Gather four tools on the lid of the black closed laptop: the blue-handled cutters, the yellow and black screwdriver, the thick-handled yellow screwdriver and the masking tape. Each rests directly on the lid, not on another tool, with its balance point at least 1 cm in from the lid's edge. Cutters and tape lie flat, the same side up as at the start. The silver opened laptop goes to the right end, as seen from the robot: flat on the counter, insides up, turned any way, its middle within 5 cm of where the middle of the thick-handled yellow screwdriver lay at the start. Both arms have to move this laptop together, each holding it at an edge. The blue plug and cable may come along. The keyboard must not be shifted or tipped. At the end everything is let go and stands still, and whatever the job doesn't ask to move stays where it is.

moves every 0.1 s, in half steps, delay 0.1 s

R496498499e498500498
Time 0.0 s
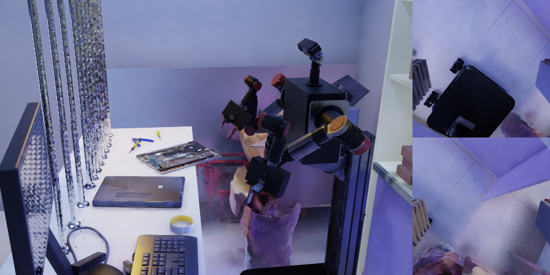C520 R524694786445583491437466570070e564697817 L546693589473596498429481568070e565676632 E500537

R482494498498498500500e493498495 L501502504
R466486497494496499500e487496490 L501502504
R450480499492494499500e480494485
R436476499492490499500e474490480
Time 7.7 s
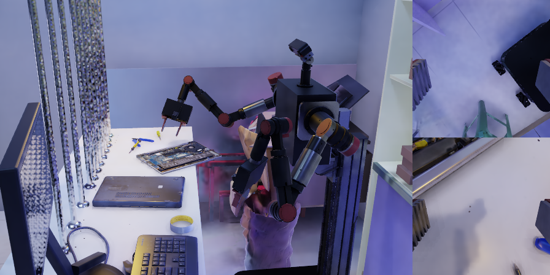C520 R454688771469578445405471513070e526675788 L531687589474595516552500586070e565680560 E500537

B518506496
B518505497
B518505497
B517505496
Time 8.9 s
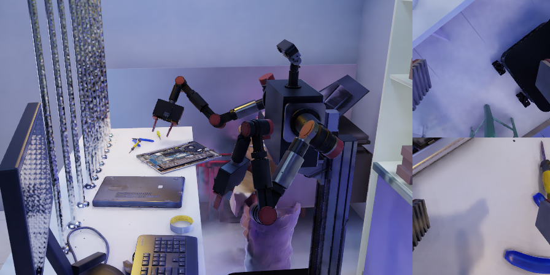C520 R443688769468578446405471515070e514675784 L515687585475595516554500584070e549680555 E500537

B518506496
B518506497
B518506497
B518506496
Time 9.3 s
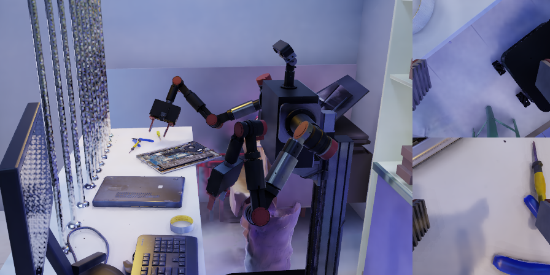C520 R439688768467578446406471516070e510675783 L510687584475595517554500584070e543680554 E500537

B518506496
B518506496
B518506496
B518506496
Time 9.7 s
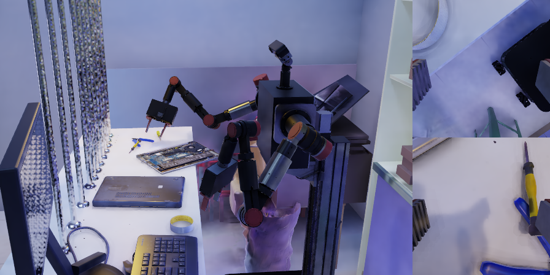C520 R435688767467578446406471517070e506675782 L504687583475595517555500584070e538680552 E500537

B517506496
B517506496
B517506496
B518505496
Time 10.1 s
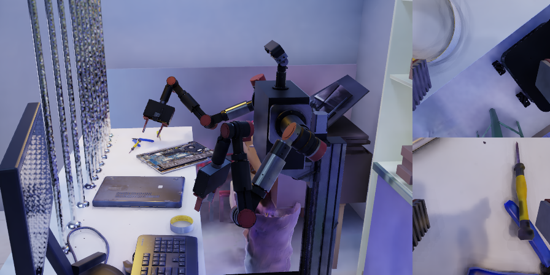C520 R431688767467578447406471518070e503675781 L499687582475595517556500583070e532680551 E500537

B518505497
B518506496
B518506496
B518506496
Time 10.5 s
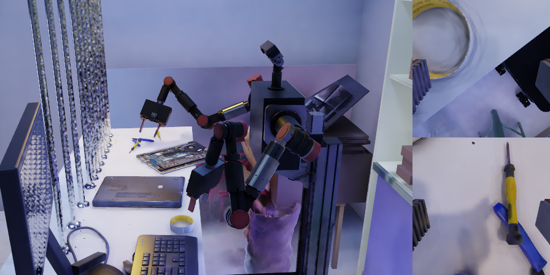C520 R427688766466578447406471518070e499675780 L494687581475595517556500583070e527680550 E500537

B518506496
B518506496
B513504498
B508503499
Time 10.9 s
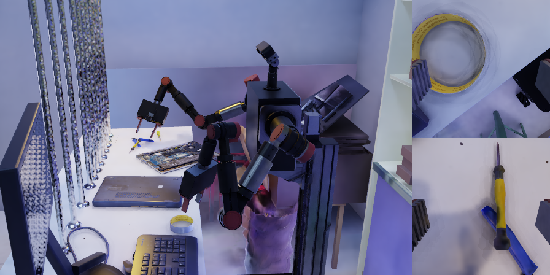C520 R423688766466578447406471519070e495675779 L488687580475595517557500582070e522680549 E500537

hold
hold
hold
hold
E429557
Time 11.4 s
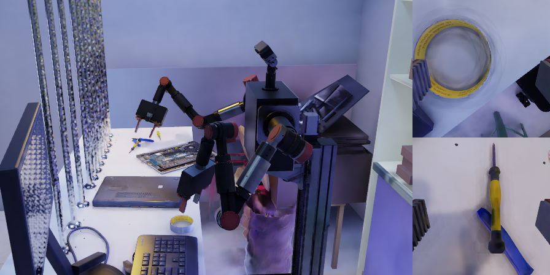C520 R422688766466578447406471519070e494675778 L487687579475595517557500582070e520680548 E498539

E429557
E470524
hold
hold
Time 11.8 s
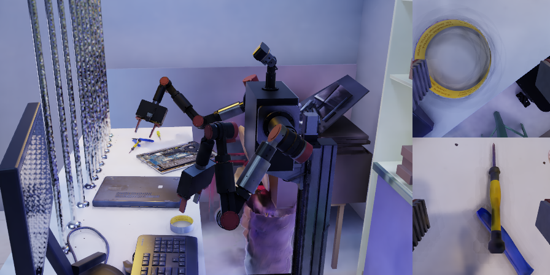C520 R422688766466578447406471519070e494675778 L487687579475595517557500582070e520680548 E486549

R491506494500500500481 L500506502500500500479
R484514489500500500481 L501514504500500500479
R481516485500500500489 L501516506498500500487e523496463
R481516485 L499516506e528488454
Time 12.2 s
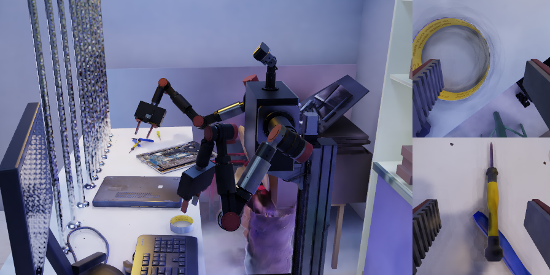C520 R420690764466578447406472519055e494675778 L487688580475595517557500582053e521681547 E486549

R483512487 L501516504
R483512487500500500479 L501516506500502498479
R481514487500500500479 L501516506500502498479e517500482
R481516485500500500488 L499516506500500500487e518498478
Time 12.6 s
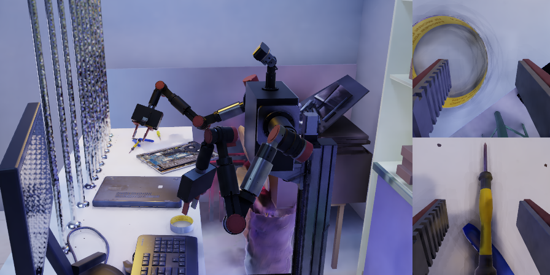C520 R416693761466578447406472520041e494674776 L487691581476596517557500582038e525681542 E486549

R481516485 L501516504
R483512487 L501514506
R491514494e502502510 L501520504
R498518498e506508511 L500526500
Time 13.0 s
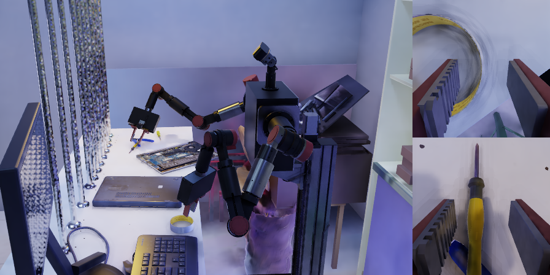C520 R412696759466578447406472520034e493674775 L487695582476596516557500582031e528682540 E486549

R500520502 L500530500
R500520500 L500530500
R500514500 L502522500
R500510500500500498493 L502510500
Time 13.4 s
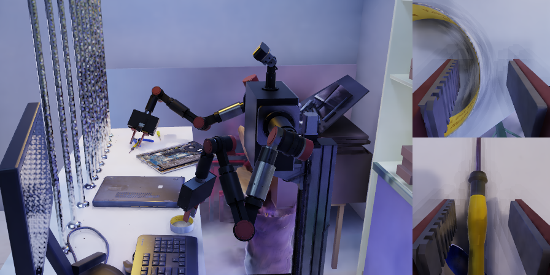C520 R412699759466578448406472520034e495676776 L487700583476596517557500582031e532685540 E486549

R500508500500500500493 L500506500
R500508500500500500490 L500504500
R500508500500500500493 L500504500
R500504500500500500475 L500504500500500500469
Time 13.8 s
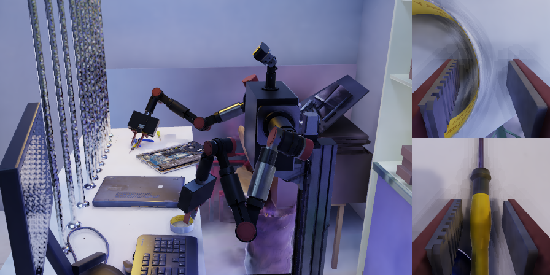C520 R412701758466578447406472520025e495676776 L487702582476596517557500582031e533686540 E486549

R500502500502500500477 L500502500500500500469
R500500500502500500486 L500500500500500500478
R500500500500500500491 L500500500500500500490
R500502500500500500491
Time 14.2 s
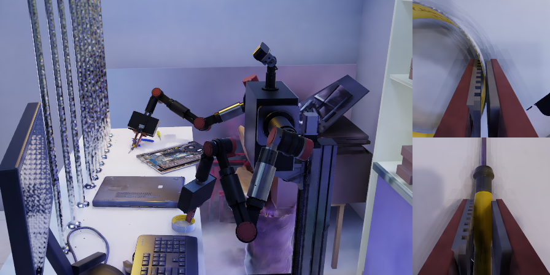C520 R412701759466578448406472520011e495676776 L487702583476596517557500582003e533686540 E486549

R500500500500500500491
hold
R500488500 L500488500
R500476500 L500476500
R500472500 L498470500
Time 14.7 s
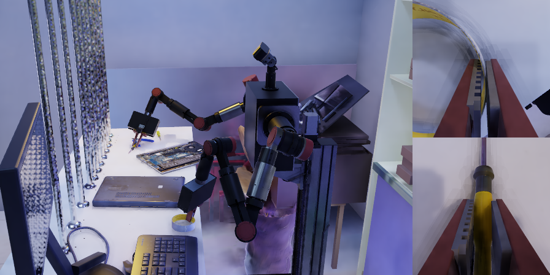C520 R412700759466578447406473520011e495676776 L487701583476596517557500582003e532686540 E486549

R500482500 L498482500
R500484500 L500482500
R500478500 L500476500
R498474500e494488511 L498472500
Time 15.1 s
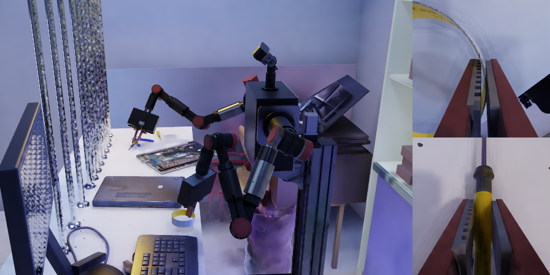C520 R412696758466578447406473520010e493674776 L487696582476596516557500582003e529682540 E486549

R498476500e494490513 L500472500
R500476500 L500472500
R500480500 L498478500e489472484
R500490500 L498488500e499480482
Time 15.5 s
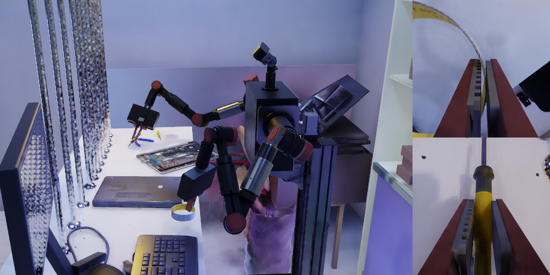C520 R412691759466578448406472520010e492672778 L487691582476596517557500582003e525678540 E486549

hold
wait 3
R499500496e500500498
R499500484500502498491e499500494
R498502470501504496491e499502486
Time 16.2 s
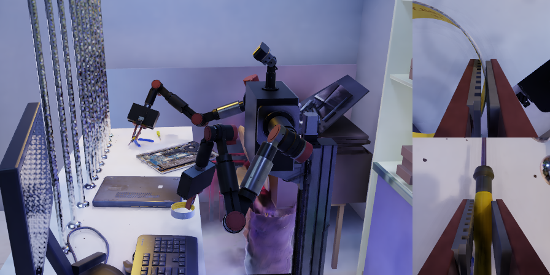C520 R412691758466578448406473520010e492671777 L487690583476596517557500582003e524676538 E486549

R497502454501504496491e500502480
R496502440501506496491e501504473
R498502425503510493491e502504467
R501502412503510493491e503504461
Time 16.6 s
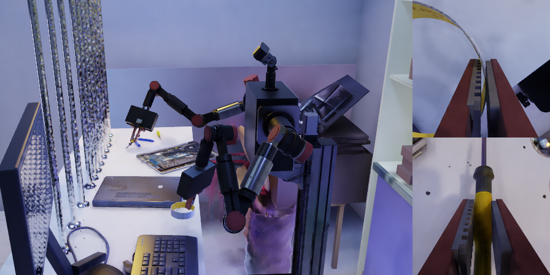C520 R412691748467580450406477525010e492672773 L487689583476596517557500582003e524676538 E486549

R505500401501510494491e504504456
R511498390501512494491e505506454
R517498380501512496491e507506452
R522496373499512496491e510504449
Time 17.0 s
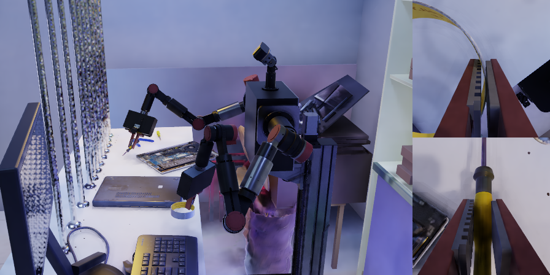C520 R413691726467582454408482534010e493673764 L487689583476596517557500582003e524676538 E486549

R531496368497512496491e512504447
R538496362497512496491e514504446
R546496361495512497491e514502448
R556494361494510499491e517502450
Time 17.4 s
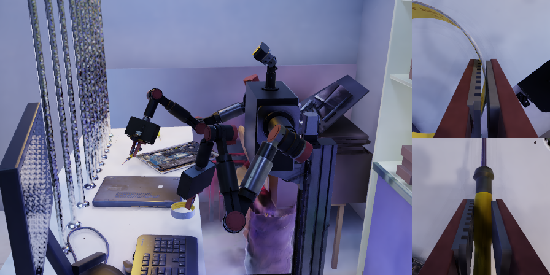C520 R420690699465583456411486544010e496674753 L487689583476596517557500582003e524676538 E486549

R565494363494508499491e519502449
R572494368494508499491e519500451
R575494373491508498491e519500453
R579496381489506498491e520500457
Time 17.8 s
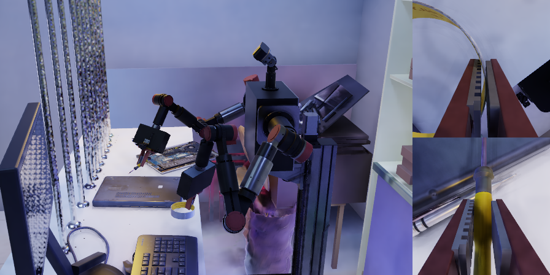C520 R434689670463581455415490552010e499674743 L487689583476596517557500582003e524676538 E486549

R582496390489504498491e521500461
R582498400491504498491e520500466
R577498414491504498491e518498468
R571498427492502500491e517500474
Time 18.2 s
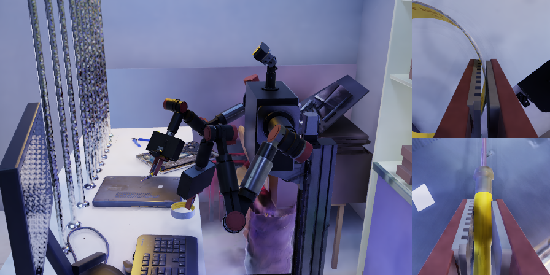C520 R450689648462578451418496556010e503674735 L487689583476596517557500582003e524676538 E486549

R563500439492500500491e514500479
R552502451493500497491e511500484
R536502466e508498486
R523500481e504498491
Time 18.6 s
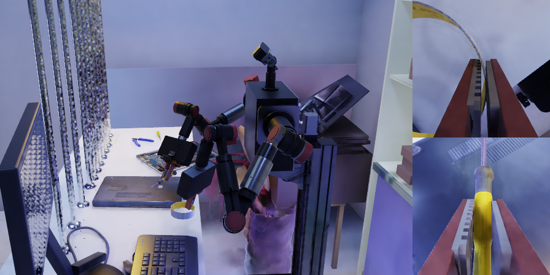C520 R462689637462576447418499557010e506674731 L487689583476596517557500582003e524676538 E486549

R509498494e502500498
R502500498
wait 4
R500512500
R500522500498500500491
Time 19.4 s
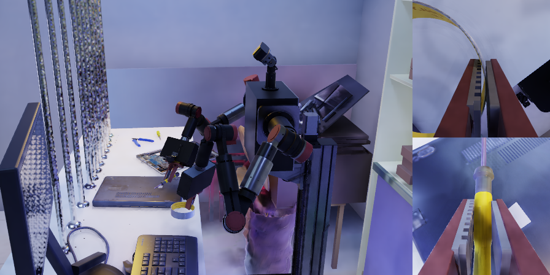C520 R464689635463576447418500557010e507674730 L487689583476596517557500582003e524676538 E486549

R500518500e524524495
R498518500e529524490
R502520500
R502516500
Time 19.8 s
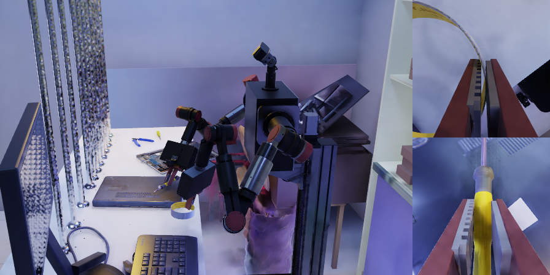C520 R464693635462575446418500557010e510677729 L487689583476596517557500582003e524676538 E486549

R500510500
R500508500e517510493
R500504500500500500519e517510493
R502502500500502498519
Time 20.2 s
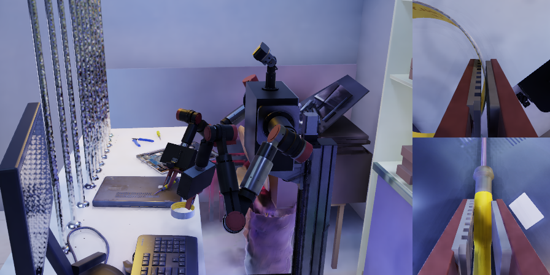C520 R464695635462575446418500557013e512679729 L487689583476596517557500582003e524676538 E486549

R500500500500500500513
hold
hold
hold
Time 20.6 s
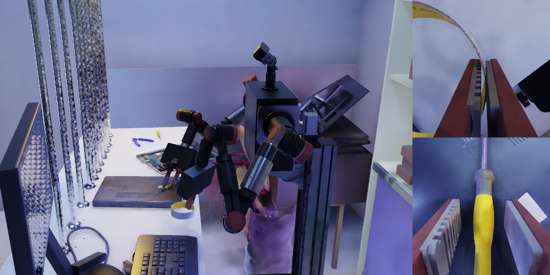C520 R464695635462575446418500557028e513679728 L487689583476596517557500582003e524676538 E486549

hold
R500488500
R500476500
R500472500
R500484500
R500482500500500500540e509496486
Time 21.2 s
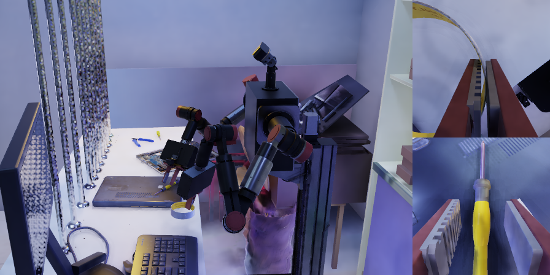C520 R464691635462575446418500557028e512677727 L487689583476596517557500582003e524676538 E486549

R500476500500500500540e511492482
R500472500500500500533
R500484500500500500521
R500494500498500500509
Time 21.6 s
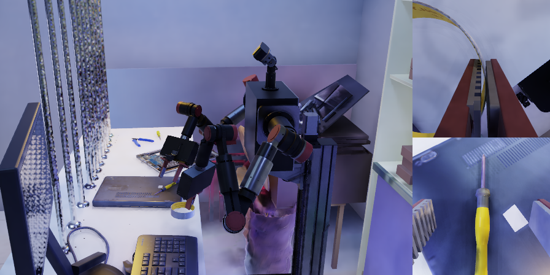C520 R464687635462575446418500557066e513676725 L487689583476596517557500582003e524676538 E486549

hold
hold
hold
hold
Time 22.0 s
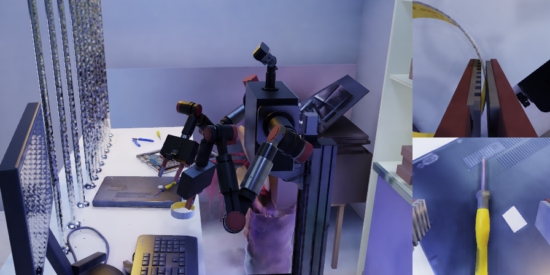C520 R464686635462575446418500557070e512676725 L487689583476596517557500582003e524676538 E486549

R490502510502504498500e495500505
R462512544501514496500e482504522
R426520590503526495500e469512549
R397528638505536493500e455516574
R380530678504546491500e449518595
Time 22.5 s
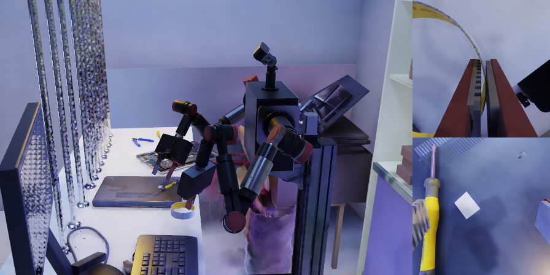C520 R454689648458577452426502568070e508677733 L487689583476596517557500582003e524676538 E486549

R375530716504556491500e449516616
R383524747504560491500e455512633
R400516770505564493500e463508646
R422504780505566495500e474500652
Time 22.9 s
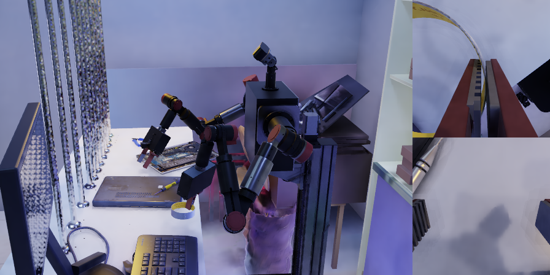C520 R429695695448582474460504592070e499680757 L487689582476596517557500582003e524676538 E486549

R446494779506566499500e489494651
R471486769504564501500e503490644
R493480748504558501500e514486634
R511478716502550502500e520484616
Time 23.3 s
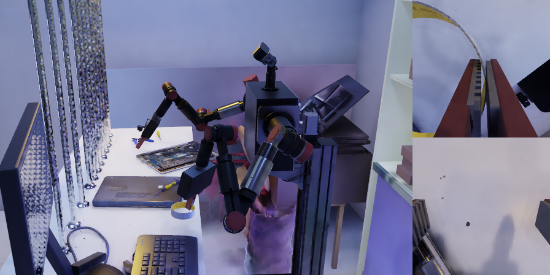C520 R420693751444583503507501600070e497679786 L487689582476596517557500582003e524676538 E486549

R520478675503542504500e525484595
R521482628503532504500e522486569
R514488575502518502500e512490540
R506496529502506500500e505496515
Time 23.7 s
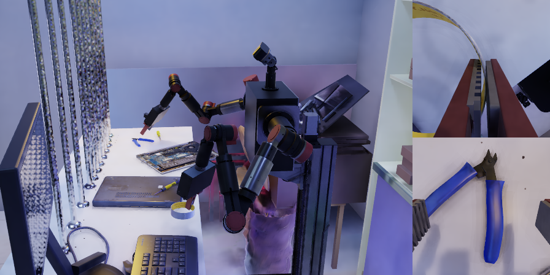C520 R423689784445581519534500594070e501676804 L487689583476596517557500582003e524676538 E486549

R501498506
hold
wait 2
L496500503e498502502
L481498508505498503498e492508514
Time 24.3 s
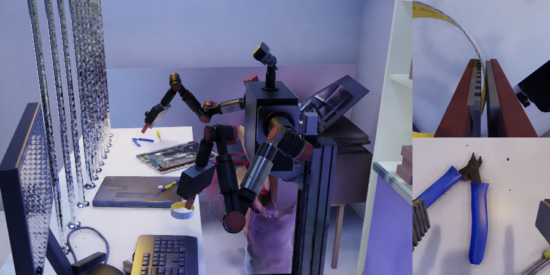C520 R424688786445581521535500594070e501675806 L487690583476596517557500582003e523677539 E486549

L460494516507496505498e485514529
L442492526509492506498e476516543
L427490533514490508498e470518557
L417492537514490508498e467520570
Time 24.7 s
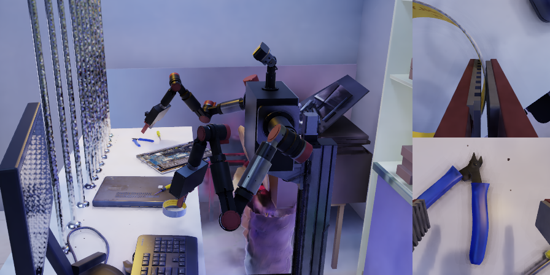C520 R424688786445581521535500594070e501675806 L477688586472594520553498585003e520679545 E486549

L412492542514488508498e463518583
L413494547511488506498e462514595
L416498551509488502498e463508603
L422500558508490500498e466500608
